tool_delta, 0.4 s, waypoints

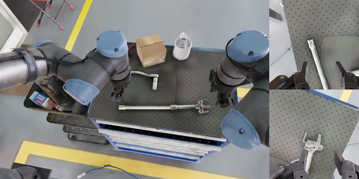R 244 648 308, 7 100 7, 20 6 -98, 48. L -103 655 349, -6 99 9, 33 -6 94, 48. Camera 816, -8 88 48, 100 9 0

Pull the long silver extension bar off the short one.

R431467566492492529501 L414514567509491466499
